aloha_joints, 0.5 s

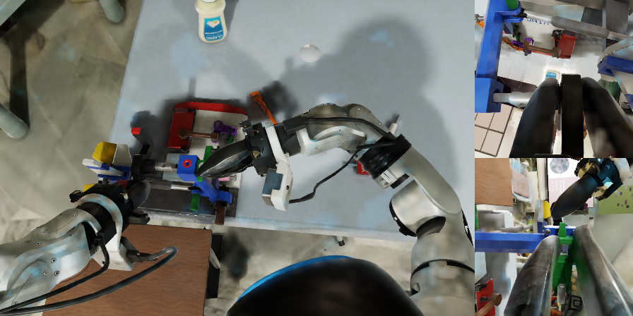R joints -60 -43 34 22 -14 -62 29, 287 16 168, 5 98 -21, 14 20 97, 18. L joints -110 91 -100 -22 58 -30 -9, 303 122 143, 54 -43 -73, 41 89 -22, 12. Camera 111 33 661, 33 -11 -94, -32 -95 0
[-1.916, 1.586, -1.741, -0.377, 1.006, -0.526, -0.160, 0.15, -1.045, -0.758, 0.587, 0.386, -0.252, -1.080, 0.512, 0.23]

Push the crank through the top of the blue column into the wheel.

[-1.932, 1.564, -1.727, -0.451, 0.936, -0.493, -0.255, 0.00, -1.045, -0.758, 0.587, 0.386, -0.253, -1.080, 0.511, 0.00]
